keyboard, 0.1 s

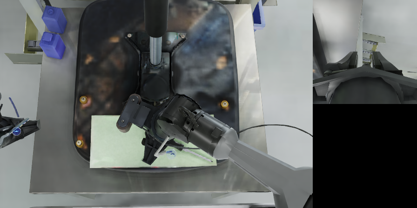R -1 814 187, -19 98 9, -43 0 -90, 37. L -331 795 202, -8 90 43, -98 0 -18, 23. Camera 919, 0 95 30, 100 0 0

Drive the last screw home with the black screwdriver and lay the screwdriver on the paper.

-
